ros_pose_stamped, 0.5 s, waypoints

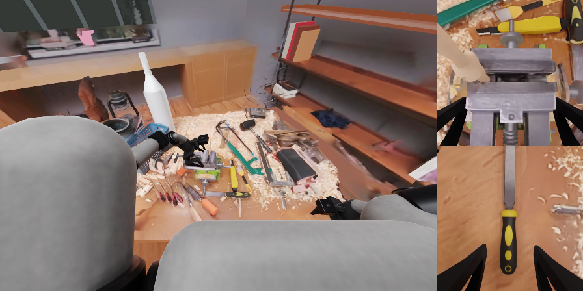R 249 -290 100, 2 51 -86, 100 -3 0, 49. L 535 136 100, -4 -63 -77, -100 6 0, 89. Base. Camera 64 61 677, 69 0 -72, 0 -100 0
right_pose: {position: {x: 0.2489, y: -0.2903, z: 0.0997}, orientation: {x: -0.693, y: -0.672, z: -0.188, w: 0.182}}
right_gripper: {position: 0.0492}
left_pose: {position: {x: 0.5355, y: 0.1360, z: 0.0996}, orientation: {x: 0.646, y: -0.686, z: 0.231, w: 0.244}}
left_gripper: {position: 0.0891}
base: {forward: 0.0000, left: 0.0000, turn_left: 0.000}

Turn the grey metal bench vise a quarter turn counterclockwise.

right_pose: {position: {x: 0.2491, y: -0.2904, z: 0.0997}, orientation: {x: -0.693, y: -0.672, z: -0.189, w: 0.182}}
right_gripper: {position: 0.0503}
left_pose: {position: {x: 0.5351, y: 0.1362, z: 0.0994}, orientation: {x: 0.646, y: -0.686, z: 0.231, w: 0.243}}
left_gripper: {position: 0.0347}
base: {forward: -0.0001, left: 0.0000, turn_left: 0.000}
